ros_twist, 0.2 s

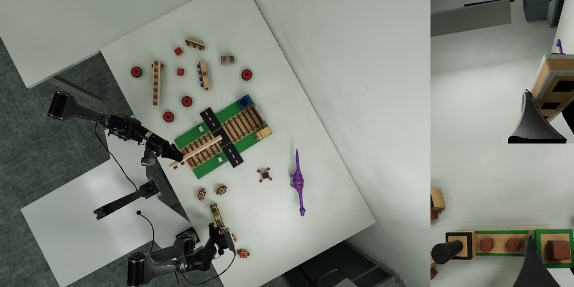R 160 -323 68, 41 8 -91, -15 -98 -15, 31. L 175 46 300, 51 -86 6, 14 2 -99, 31. Camera 294 -5 1331, 2 4 -100, 88 -47 0

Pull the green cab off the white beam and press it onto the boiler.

right_twist: {linear: {x: 0.002, y: 0.006, z: 0.006}, angular: {x: -0.13, y: -0.10, z: 0.01}}
right_gripper: {position: 0.000}
left_twist: {linear: {x: 0.000, y: 0.000, z: 0.000}, angular: {x: 0.00, y: 0.00, z: 0.00}}
left_gripper: {position: 0.000}
